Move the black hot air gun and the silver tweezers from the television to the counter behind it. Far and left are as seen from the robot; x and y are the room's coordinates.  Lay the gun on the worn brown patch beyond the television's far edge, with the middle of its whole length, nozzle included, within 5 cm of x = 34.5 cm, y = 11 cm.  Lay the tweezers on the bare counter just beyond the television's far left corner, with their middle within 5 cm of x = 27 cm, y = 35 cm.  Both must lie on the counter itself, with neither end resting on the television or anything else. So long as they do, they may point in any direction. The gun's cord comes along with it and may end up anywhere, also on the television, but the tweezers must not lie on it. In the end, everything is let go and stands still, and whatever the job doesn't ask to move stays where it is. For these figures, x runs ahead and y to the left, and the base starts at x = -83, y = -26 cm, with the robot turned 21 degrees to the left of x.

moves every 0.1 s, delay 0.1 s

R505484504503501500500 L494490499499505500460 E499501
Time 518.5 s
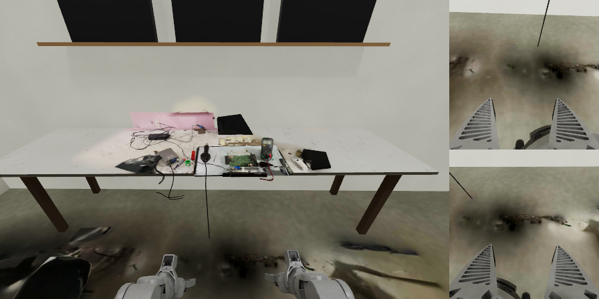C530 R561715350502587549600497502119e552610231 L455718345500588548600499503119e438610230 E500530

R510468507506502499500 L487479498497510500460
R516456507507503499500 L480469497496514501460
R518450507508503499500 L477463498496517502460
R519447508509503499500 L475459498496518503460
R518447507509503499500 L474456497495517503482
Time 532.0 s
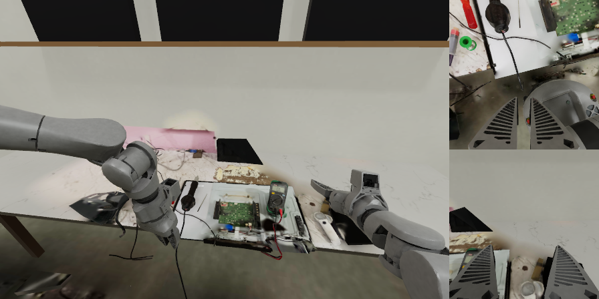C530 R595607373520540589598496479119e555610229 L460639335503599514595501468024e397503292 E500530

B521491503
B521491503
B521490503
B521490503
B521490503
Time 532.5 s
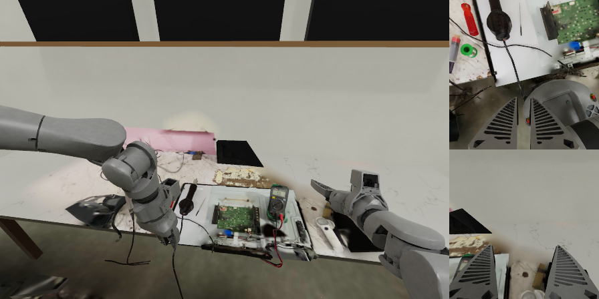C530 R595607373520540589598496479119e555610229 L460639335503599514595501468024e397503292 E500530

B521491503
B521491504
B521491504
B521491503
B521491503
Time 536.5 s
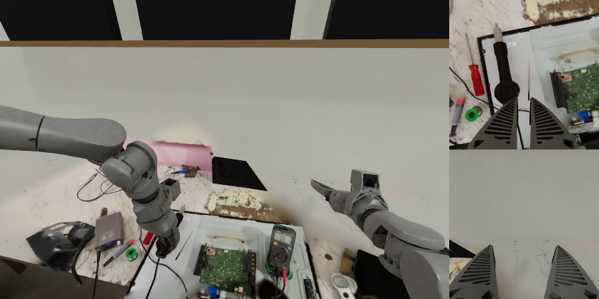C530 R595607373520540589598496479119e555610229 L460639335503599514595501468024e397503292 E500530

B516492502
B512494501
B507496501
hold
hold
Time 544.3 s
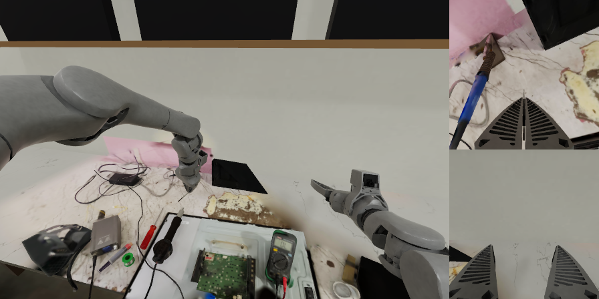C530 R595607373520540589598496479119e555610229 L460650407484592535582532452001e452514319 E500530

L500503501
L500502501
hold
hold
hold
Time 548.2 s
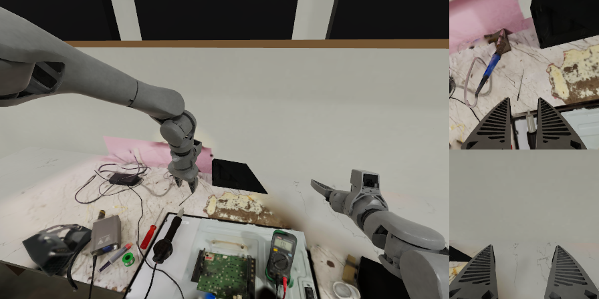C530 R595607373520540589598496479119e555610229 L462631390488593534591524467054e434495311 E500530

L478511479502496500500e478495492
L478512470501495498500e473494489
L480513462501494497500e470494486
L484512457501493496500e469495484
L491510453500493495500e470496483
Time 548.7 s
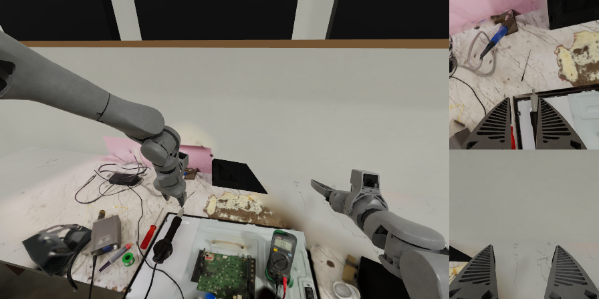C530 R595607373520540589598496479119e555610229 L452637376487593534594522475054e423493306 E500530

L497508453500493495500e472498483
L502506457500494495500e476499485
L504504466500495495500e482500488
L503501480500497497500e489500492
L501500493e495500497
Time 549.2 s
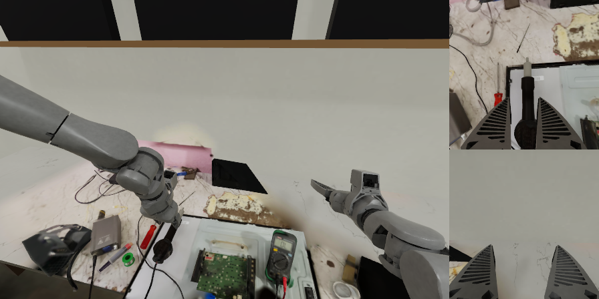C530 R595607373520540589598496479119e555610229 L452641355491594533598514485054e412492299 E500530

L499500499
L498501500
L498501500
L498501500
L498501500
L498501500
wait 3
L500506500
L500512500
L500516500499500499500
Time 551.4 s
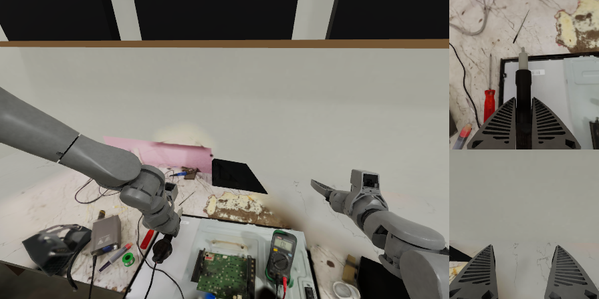C530 R595607373520540589598496479119e555610229 L452652354492594533598513485031e412499303 E500530

L501501500500500500470
L501501500500500500470
L501495500
L501489500
L506479502500504500490
L510473504500508500490
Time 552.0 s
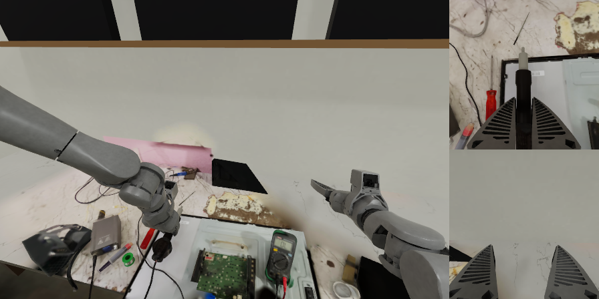C530 R595607373520540589598496479119e555610229 L452649355492594533598514484031e412497302 E500530

L522470510500514499490
L531470515500519499490
L533470518500520500490
L534471518500520501490
L534472519501520501490
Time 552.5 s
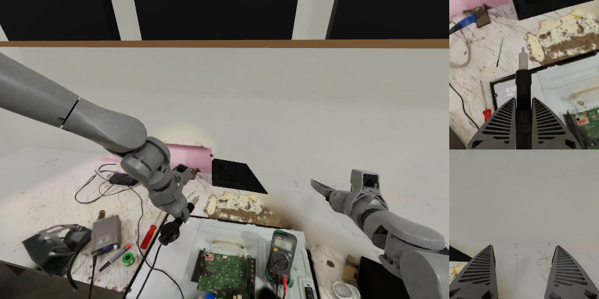C530 R595607373520540589598496479119e555610229 L465635359502594533590513458031e417487299 E500530

L533475517500520500490
L529478514500520500490
L524481512500520501490
L513489506500512501490
L503496502500503500490
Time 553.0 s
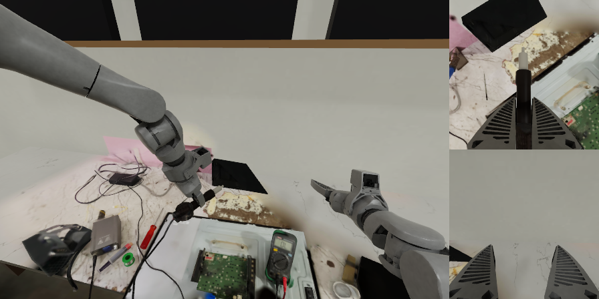C530 R595607373520540589598496479119e555610229 L479624366513594531570513430031e425482300 E500530

hold
hold
hold
hold
hold
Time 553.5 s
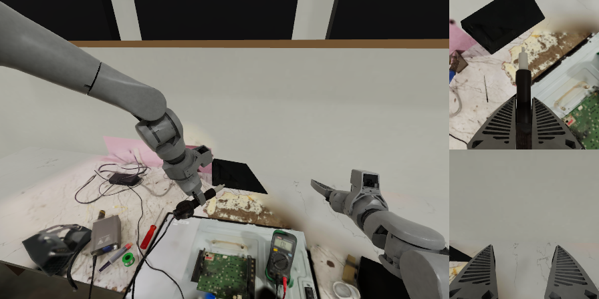C530 R595607373520540589598496479119e555610229 L479623366514594531569513429031e425481299 E500530

hold
hold
hold
hold
hold
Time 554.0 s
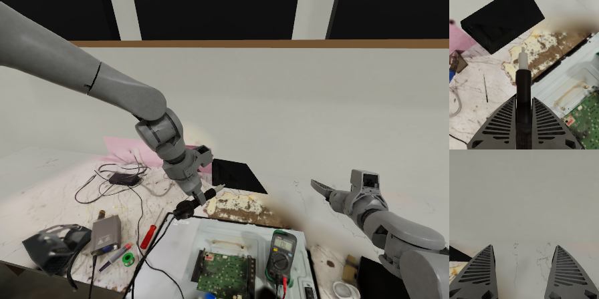C530 R595607373520540589598496479119e555610229 L479623366514594531569513429031e426481300 E500530

L502502505e503502503
L508507517501503499490e511506509
L516514532502507498490e522513517
L524522542503510498490e531520524
L531528545503514498490e539528527
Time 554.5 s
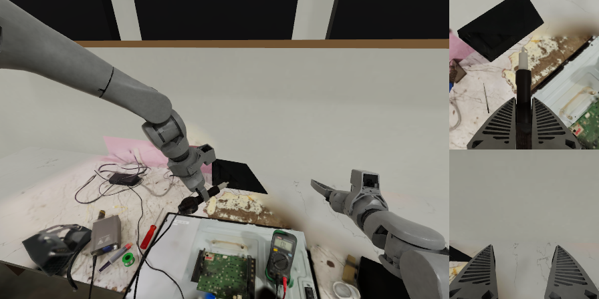C530 R595607373520540589598496479119e555610229 L483626375517593532564514425031e431485304 E500530

L538532539502519499490e544534527
L544534530501522500490e546539524
L546536517499524501490e546542520
L543535505498524502490e543541514
L538531496498522503490e537536509
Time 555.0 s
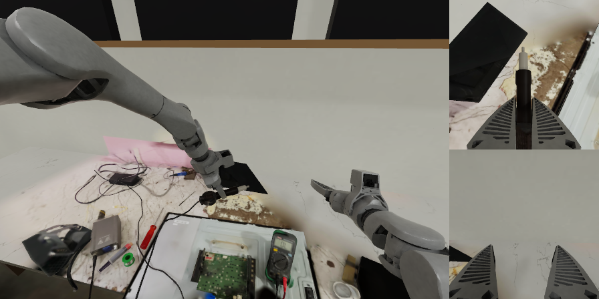C530 R595607373520540589598496479119e555610229 L501641390528593525533515407031e451500315 E500530

L530525492498518502490e529529505
L519516493498511501490e518519502
L510507497500505501490e508508501
L505503499
L503501500
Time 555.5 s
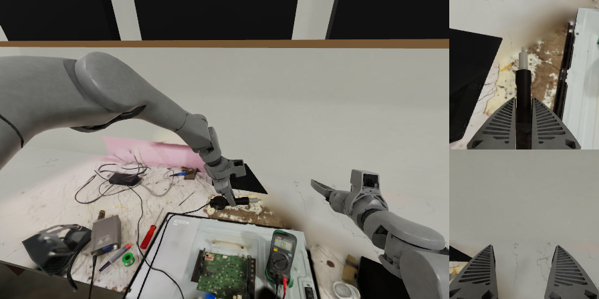C530 R595607373520540589598496479119e555610229 L510649388529594516511514402031e461511317 E500530

L502501500
L502501500
L502501500
L502501500
hold
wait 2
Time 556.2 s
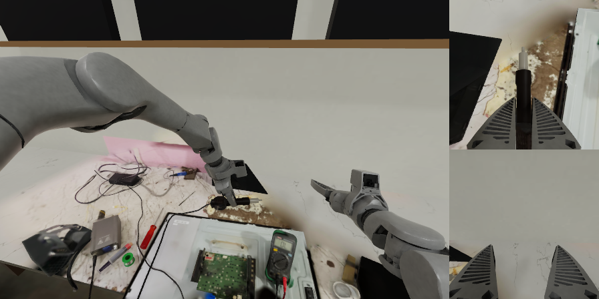C530 R595607373520540589598496479119e555610229 L510649388529594517511514402031e462511317 E500530

hold
L501506501
L501512502499499499490
L502515502
L502511500
L501507498
L500503499500501500526
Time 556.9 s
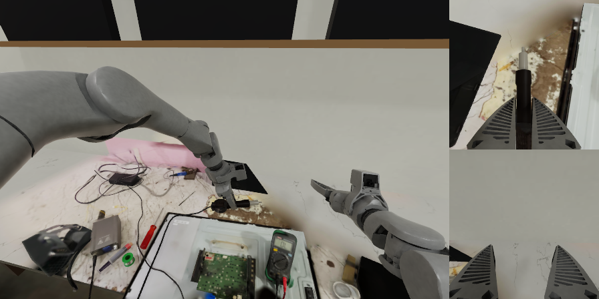C530 R595607373520540589598496479119e555610229 L511654389530594516512513402031e463515318 E500530

L500501500500501500526
L500501501500500500523
hold
hold
hold
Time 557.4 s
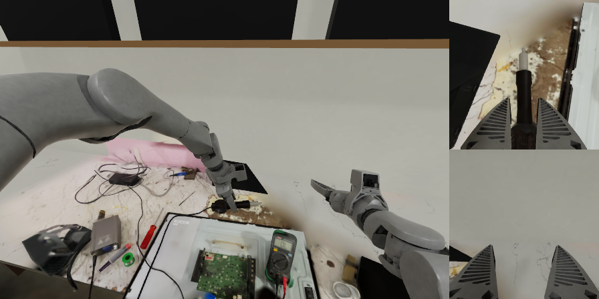C530 R595607373520540589598496479119e555610229 L511654389530594516512513402054e463515318 E500530

hold
L499492499
L498484498
L494469496
L491458495
L486454493
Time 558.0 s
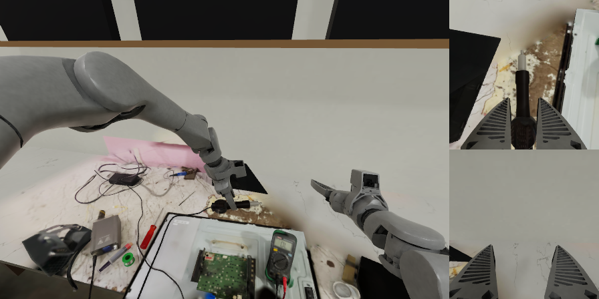C530 R595607373520540589598496479119e555610229 L509647387529594516512513401054e460509316 E500530

L482455490
L480462489
L480468490
L488481495
L496492501
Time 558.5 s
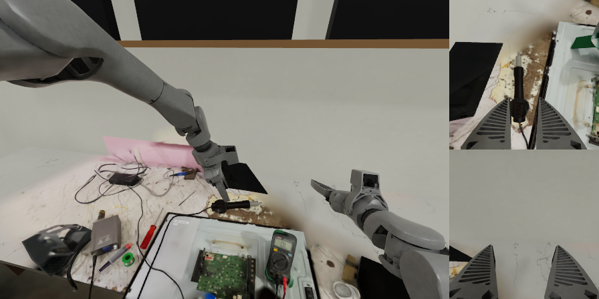C530 R595607373520540589598496479119e555610229 L502629381530594516511513401054e452492311 E500530

L498498502
L499499501
hold
hold
hold
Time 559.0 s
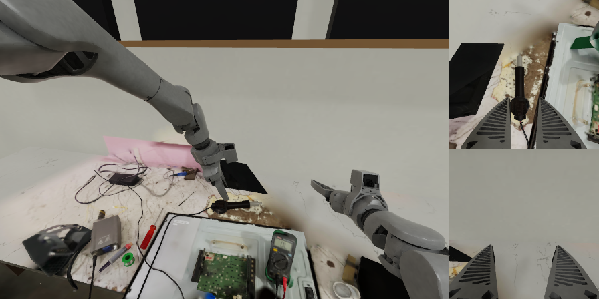C530 R595607373520540589598496479119e555610229 L501628381530594516512513402054e451491310 E500530

hold
hold
hold
hold
hold
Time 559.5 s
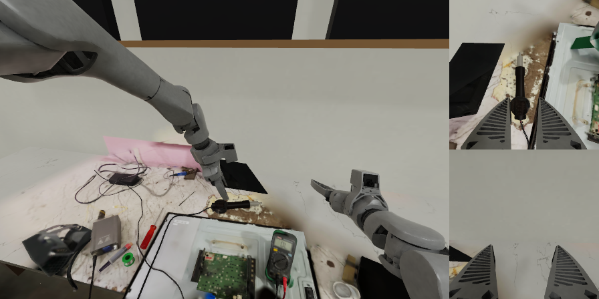C530 R595607373520540589598496479119e555610229 L501628381530594516512513402054e451491310 E500530

hold
hold
hold
hold
hold
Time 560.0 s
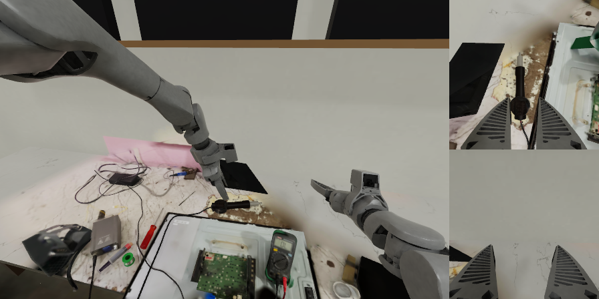C530 R595607373520540589598496479119e555610229 L501628381530594516512513402054e451491310 E500530

done
